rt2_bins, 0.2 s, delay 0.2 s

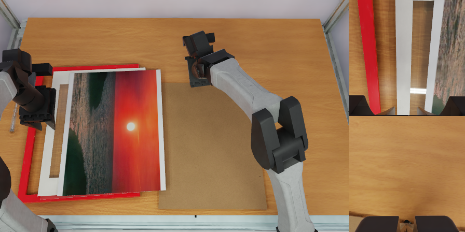R 495 -88 19, 50 5 -86, 14 -99 3, 0. L 320 364 64, 9 0 -100, 6 -100 1, 36. Camera 18 5 843, 40 -1 -92, 0 -100 2

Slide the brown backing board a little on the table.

0 126 128 125 127 130 128 255 128 128 128 128 128 128 130
